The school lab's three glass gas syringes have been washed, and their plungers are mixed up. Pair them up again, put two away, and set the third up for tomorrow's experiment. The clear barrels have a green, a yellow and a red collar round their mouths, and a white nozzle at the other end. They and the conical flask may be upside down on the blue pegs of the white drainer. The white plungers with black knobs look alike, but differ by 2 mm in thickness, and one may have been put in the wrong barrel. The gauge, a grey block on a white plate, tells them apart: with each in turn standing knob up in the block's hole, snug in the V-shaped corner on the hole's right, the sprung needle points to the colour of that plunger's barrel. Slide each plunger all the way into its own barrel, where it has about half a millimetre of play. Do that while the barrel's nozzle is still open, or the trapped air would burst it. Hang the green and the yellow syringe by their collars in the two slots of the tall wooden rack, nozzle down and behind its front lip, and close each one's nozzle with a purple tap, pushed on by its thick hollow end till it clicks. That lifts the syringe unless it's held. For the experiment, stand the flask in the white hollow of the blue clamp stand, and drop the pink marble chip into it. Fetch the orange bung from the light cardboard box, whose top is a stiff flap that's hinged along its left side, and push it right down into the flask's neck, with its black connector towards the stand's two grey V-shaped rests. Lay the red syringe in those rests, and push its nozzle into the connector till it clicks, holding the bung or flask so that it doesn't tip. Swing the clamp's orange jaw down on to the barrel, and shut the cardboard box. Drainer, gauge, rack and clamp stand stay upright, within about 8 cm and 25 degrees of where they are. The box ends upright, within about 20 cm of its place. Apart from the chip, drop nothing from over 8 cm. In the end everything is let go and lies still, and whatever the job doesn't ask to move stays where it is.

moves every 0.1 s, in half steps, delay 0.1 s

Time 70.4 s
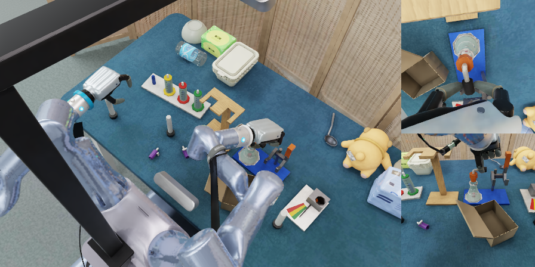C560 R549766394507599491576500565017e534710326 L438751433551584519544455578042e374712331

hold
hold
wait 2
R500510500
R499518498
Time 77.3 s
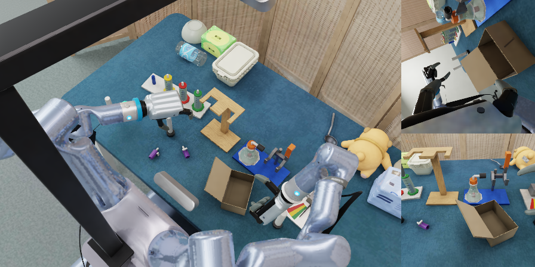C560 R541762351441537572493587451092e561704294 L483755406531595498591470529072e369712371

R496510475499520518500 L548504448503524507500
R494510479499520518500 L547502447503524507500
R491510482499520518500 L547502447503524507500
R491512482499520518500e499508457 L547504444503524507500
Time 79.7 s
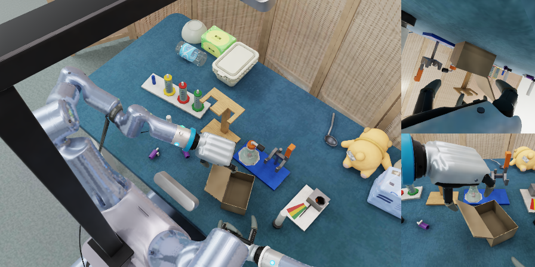C560 R527783336511524596406534502092e538728259 L515764371514599496595486471072e409710410

R485522517495534525500
R489518519496530521500e467512488
R494512515499520514500e484504490
R497508513499510508500
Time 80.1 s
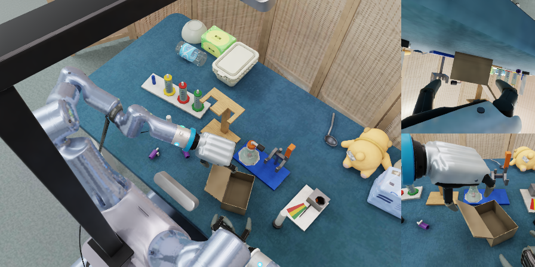C560 R525787339527531591404520521092e530731257 L515764371514599496595486471072e409710410

R500506513499508506500
R500506516498506504500
R501506514498506504500
R501504514499508506500
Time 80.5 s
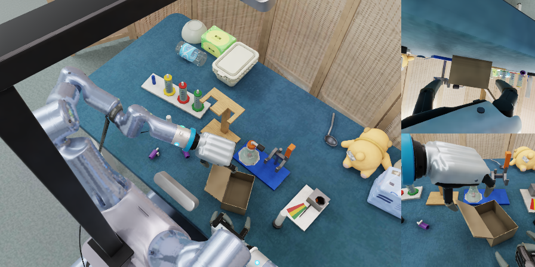C560 R525789341530533590405516526092e529732258 L515764371514599496595486471072e409710410

R501504514499508506500e507496499
R500504510e515492496
R501504502
hold
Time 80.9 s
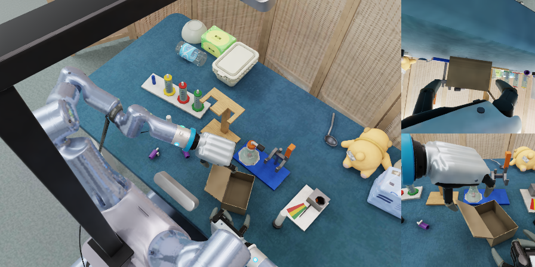C560 R525789343532534588405514529092e530732258 L515764371514599496595486471072e409710410

hold
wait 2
R503508510 L500512500500502500506
R505516519 L500522500500502500506
R503510516 L500518500500500500505
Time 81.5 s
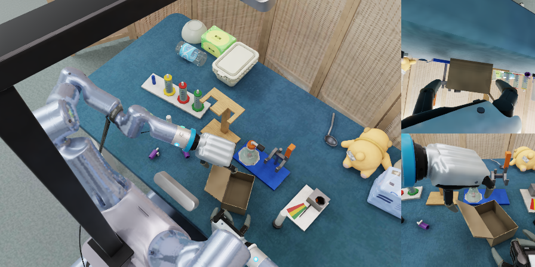C560 R525791344532534588405514529092e531732259 L515766371514599496594486470073e409710410

R503502513 L500514500
R503500513 L501516502
R504498515 L501516502
R503500510e513494500 L502510499
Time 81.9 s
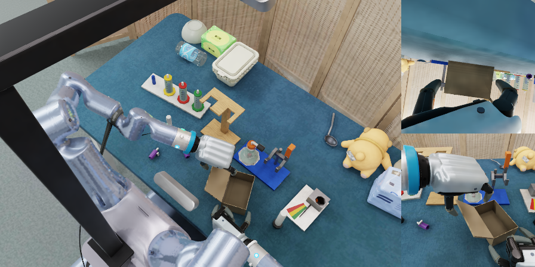C560 R526791347532534588405514529092e532732262 L515769371513599496594486470074e408713408

R504500512e514492499 L500504500
R505502509
R504500512
R503502510
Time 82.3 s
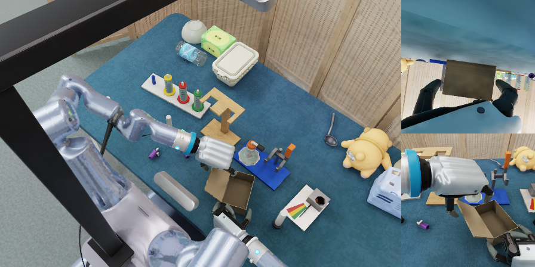C560 R527791349532534588405514529092e534731263 L515770371514599496594486470074e408714407

R502500506
hold
hold
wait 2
R500500500500502500476
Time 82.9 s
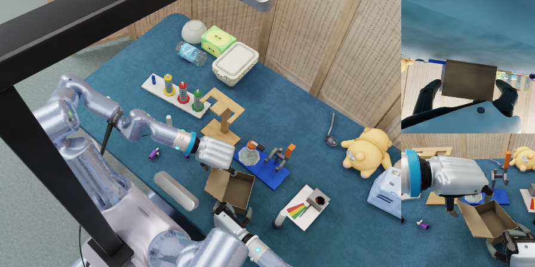C560 R527791350532534588405514529092e535731264 L515770371514599496594486470074e408714407

R500500500500502500476
R500502500500500500491
R497500500
R497500500
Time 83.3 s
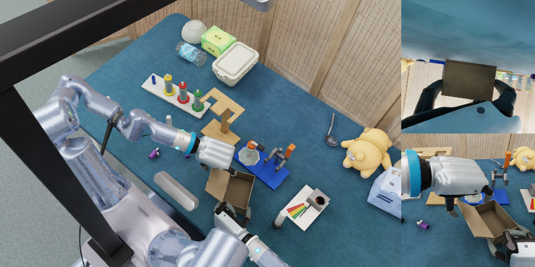C560 R527791350533534588406514530082e535731264 L515770371514599496594486470074e408714407

hold
R500502500500500500507
hold
L521490494
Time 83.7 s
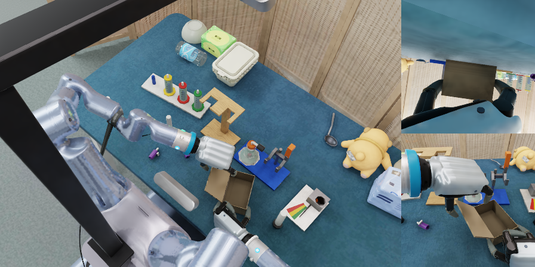C560 R527791350533534588406514530082e535731264 L515770371514599496594486470074e409713408

L541480487
L553472480
L555472479
L556482478
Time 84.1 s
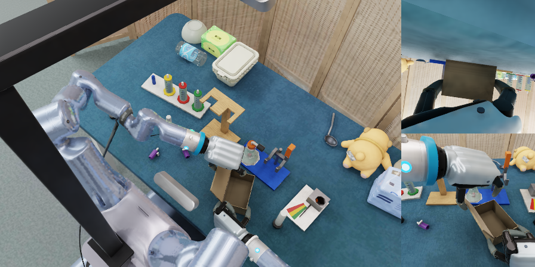C560 R527791350533534588406514530082e535731264 L523767369513599496594486470074e417712409

L559490478
Re511492494 L558502476
Re512492496 L557510475
L552522476e555510479
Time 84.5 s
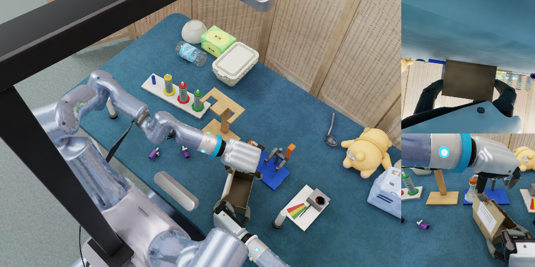C560 R527791350533534588406514530082e535731264 L535766366514599497594486470074e430712408

L550528475e550514475
L529518485
L519522485
L520530489
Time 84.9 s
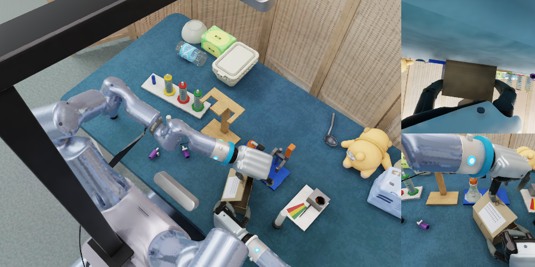C560 R527791350533534588406514530082e536731264 L543771363513599497594486470074e438715404

L517530486
L511514488
Re512492496 L505514491
Re512492496 L505516493
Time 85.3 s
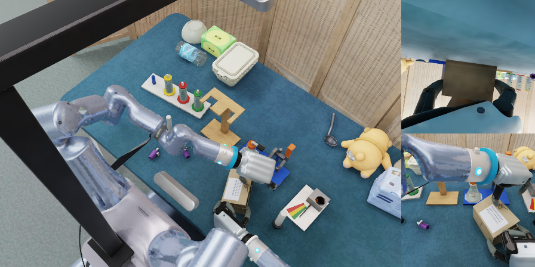C560 R527791350533534588406514530082e536730264 L545776362513599496594486470074e439719400

L503518495
L503514495
L503512495
L503512495
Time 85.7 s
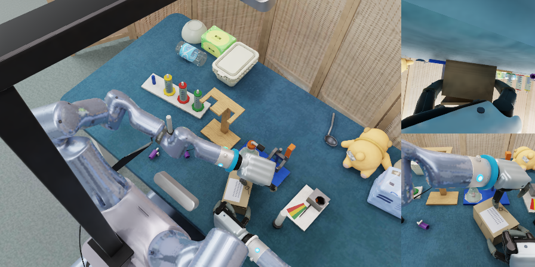C560 R527791350533534588406514530082e537730263 L546779362513599496594486470074e439721398

L503512495
L501510494
L501504494
Re509494498 L499504496
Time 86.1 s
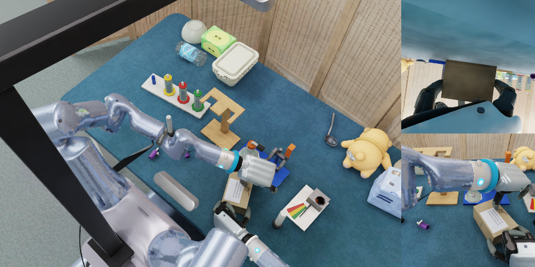C560 R527791350533534588406514530082e538729263 L547781362514599496594486470074e439722396

Re507494497 L499504496
L499504496
L499504496
L499504496
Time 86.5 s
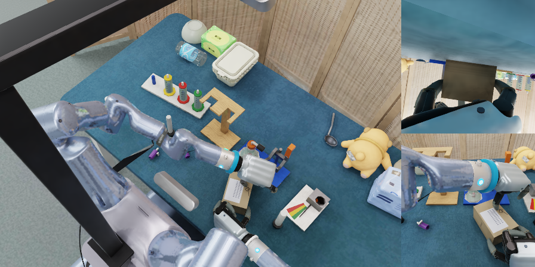C560 R527791350533534588406514530082e538729263 L547781362514599496594485470075e439723396

L499504496
L499504496
L499504496
L499504496
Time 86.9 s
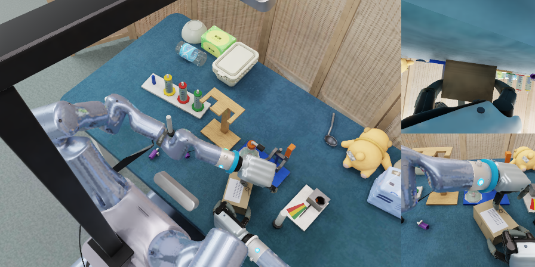C560 R527791350533534588406514530082e538729263 L547781362514599496594485470075e439723396

L499504496
L499504496
L499504496
R500500500500500500523 L490478500497500503465
R500500500500500500523 L482452507494500502465
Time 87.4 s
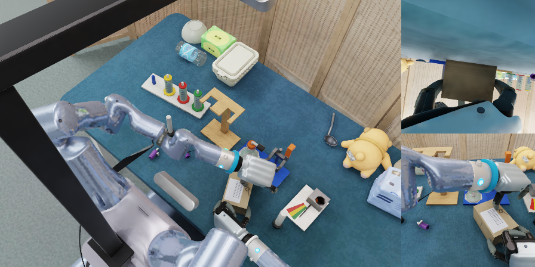C560 R527791350533534588406514530083e538729263 L546780362514599495594486470068e438722397

R494494479500500500509 L465458526496498501487
R487484462 L446484538496496501500
R485486453 L439496542494496502500
R491488466499508511500 L439494539494496502500
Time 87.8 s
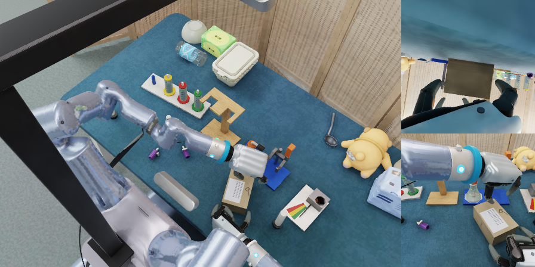C560 R525790345533534588406514530091e537728258 L538774367513599492595485472045e431717405

R496490480498514520500 L441494538
R497486487499514521500 L439498539496498501500
R497490493500508513500 L462500523
R499490493500510513500 L462498523
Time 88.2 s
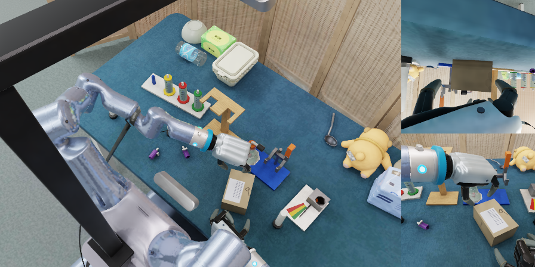C560 R525789341536539585407506537091e534728253 L527773375513599490595485474045e418714408

R502486493501514520500 L450494527496498501500
R502484490500516523500e491498486 L439498542
R502488496500510513500e500496490 L463498525
R507490492500510513500 L464496522498498501500
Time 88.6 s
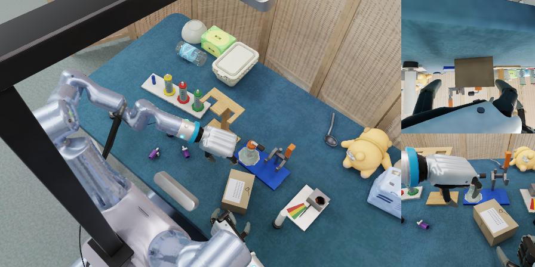C560 R525787339538544581411495545091e531727251 L517773381512599489596486476045e408711409

R511488491499514518500 L451492529
R511484491499516521500 L439496542497496503500
R507486497500510513500 L463496525
R510486497502510512500 L464494522
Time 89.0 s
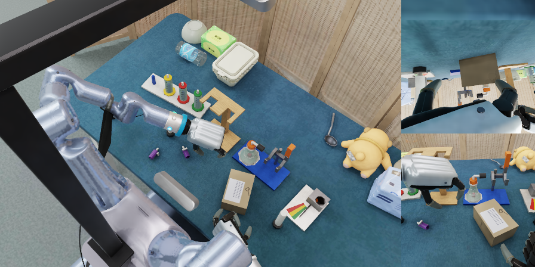C560 R527786337540550577416486552091e529727248 L507772387511599488596486477045e399706409

R516484495501514517500 L451490529497498500500
R518482493501516520500 L440494541498494501500
R510486497502510512500 L465496523e465494485
R513484497502510512500 L464496522e466494484
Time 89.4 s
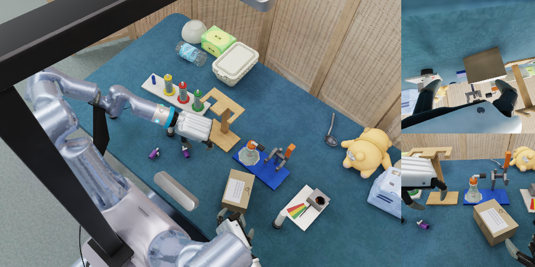C560 R529784336541555573423478560091e527727246 L498771393511599486597487480045e390702407

R519482495499514518500 L451492532503498500500
R525482493501518520500 L440494543500494503500
R516488495502512512500 L465494523
R516486497502510512500 L465494523
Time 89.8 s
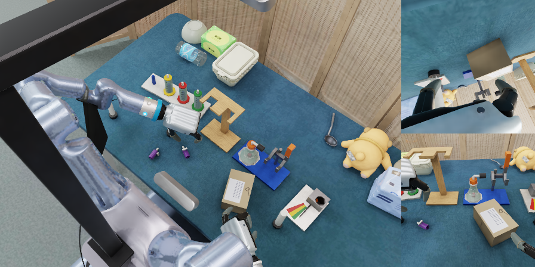C560 R532782335540560569431470566091e525726243 L488770399510599487597488481045e383699404

R520482496501514517500 L451490529500498500500
R526480494499518518500 L439492542500494503500
R517488496500512510500 L465494523
R520486496500510510500 L466494525501496502500
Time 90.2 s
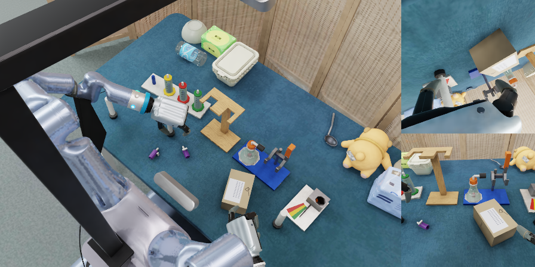C560 R536779334539565565441464572091e522725241 L479768405509599487598488483045e377695401

R525484496501514517500 L451490529501496502500
R531480493502518519500e471500490 L439492542500494503500e471486474
R519488495502512512500e472504494 L463492525e482496481
R520486499502512509500 L464494522503496500500
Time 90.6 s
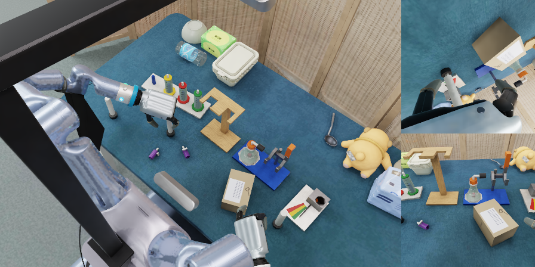C560 R540777333538570561452458577091e519724239 L469767412508599487599490486045e373692398

R524484498501514517500 L451490529501496502500
R532480495502518519500 L437490540500492503500
R522486495500510510500 L465490523
R519486495500510510500e475502497 L465492520501496502500
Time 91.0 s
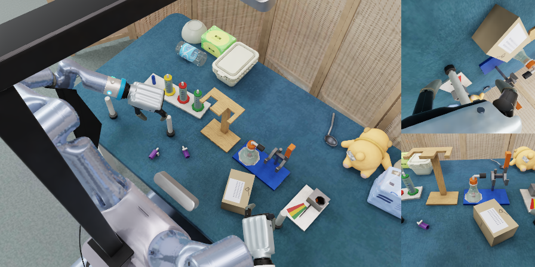C560 R544775332535574558464454581091e515724238 L460765418507599488599491490045e369690394

R526484494501514517500e468504498 L453488531501496502500
R533482496503518516500 L440490541503492503500
R522486498502512509500 L466492522
R520486496502512512500 L465492520500496500500
